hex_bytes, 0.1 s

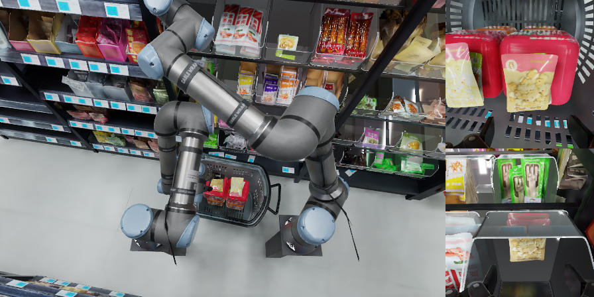R -134 603 826, 11 75 65, -99 0 17, 82. L -65 1369 535, 24 94 25, -96 19 21, 88. Camera 1775, -1 88 47, 100 1 0

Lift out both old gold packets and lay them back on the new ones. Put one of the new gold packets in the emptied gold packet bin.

8008008007F77FC7FC118800800800800800800000
